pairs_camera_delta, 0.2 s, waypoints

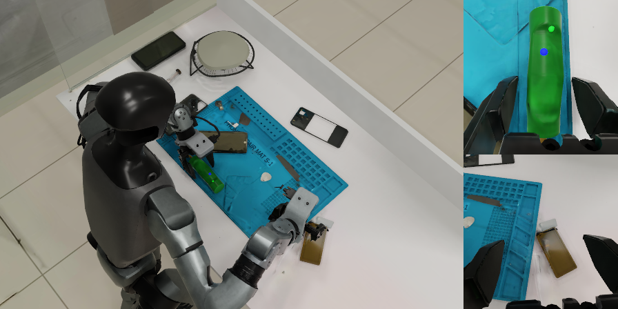R 166 141 1257, 46 -16 87, 79 52 -32, 79. L -78 40 1462, 35 83 43, -78 51 -35, 53. Camera 1284, 0 -53 -85

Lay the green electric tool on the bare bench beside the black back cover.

R: position x=+0 y=+0 z=+0 rotation rx=+0.1 ry=+0.0 rz=+0.0 grip=+1 | L: position x=-1 y=+2 z=+1 rotation rx=-0.1 ry=-0.1 rz=-0.1 grip=+1
